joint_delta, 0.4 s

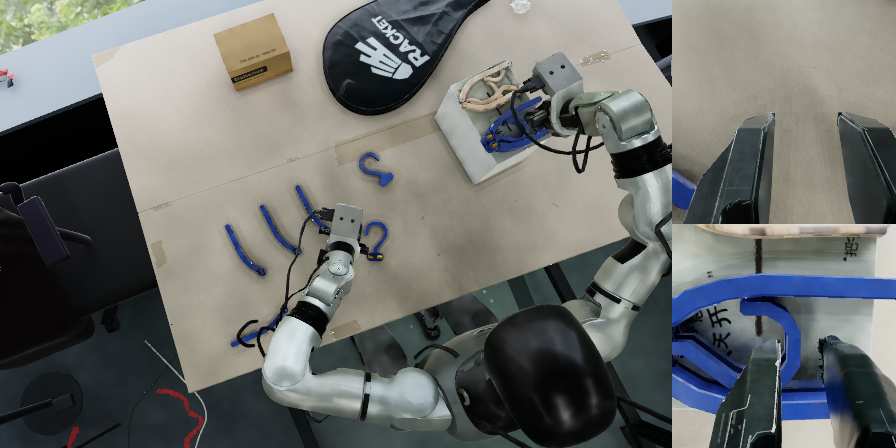R joints -122 -67 95 40 97 82 11, 355 -245 198, 42 4 -91, 13 -99 1, 15. L joints -76 76 -88 -19 -94 16 19, 326 102 44, 63 -41 -66, -54 -84 0, 24. Camera 172 190 942, 17 -7 -98, -36 -93 0

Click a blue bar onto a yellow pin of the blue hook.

R500500500500500500500499 L532426595627396512653501
